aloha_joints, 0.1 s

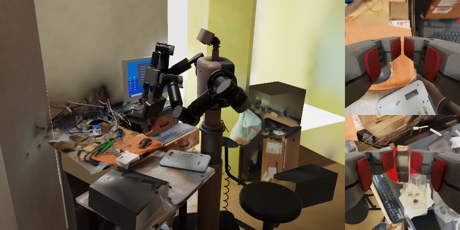R joints -33 78 -129 122 60 -133 -129, 404 -312 231, 21 11 -97, 41 -91 -1, 23. L joints -133 -115 156 -87 -25 97 -35, 410 -47 152, 22 -40 -89, -76 -64 10, 13. Camera 440 1775 919, -10 -93 -34, -99 10 0
[-2.326, -2.001, 2.717, -1.524, -0.445, 1.688, -0.613, 0.12, -0.573, 1.370, -2.252, 2.126, 1.053, -2.321, -2.247, 0.21]

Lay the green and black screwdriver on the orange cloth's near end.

[-2.332, -2.009, 2.716, -1.505, -0.447, 1.681, -0.609, 0.12, -0.575, 1.365, -2.248, 2.134, 1.058, -2.325, -2.245, 0.21]
